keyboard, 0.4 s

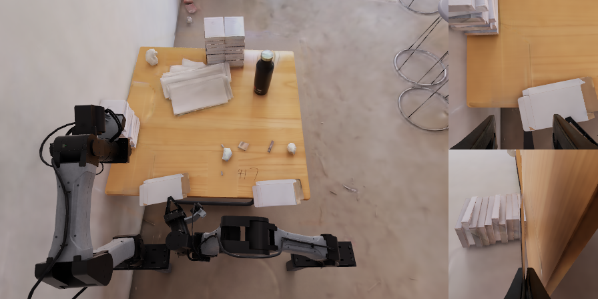R -198 952 294, -36 7 93, 5 100 -5, 3. L -308 706 369, 0 89 45, 100 1 -2, 42. Camera 986, -1 88 47, 100 1 0

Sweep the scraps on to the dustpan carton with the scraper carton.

R> d22 r30 w29 k7 q9 l6 x3 L> x1
